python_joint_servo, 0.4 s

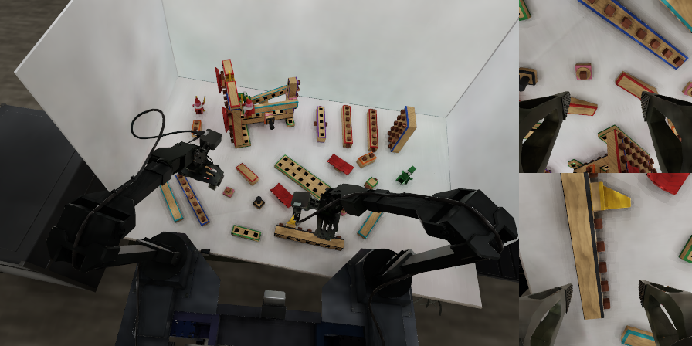R joints 41 -9 59 0 37 -34, 155 -147 92, 3 2 -100, 97 -24 2, 68. L joints -16 -19 51 0 47 6, 245 225 166, 19 -3 -98, 37 93 4, 68. Camera -197 31 996, 50 3 -87, 7 -100 1
right.servo_j([0.723, -0.162, 1.029, -0.008, 0.653, -0.602])
right.gripper.move(0.068)
left.servo_j([-0.274, -0.338, 0.896, 0.008, 0.818, 0.100])
left.gripper.move(0.068)

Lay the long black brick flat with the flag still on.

right.servo_j([0.753, -0.105, 1.065, 0.003, 0.605, -0.652])
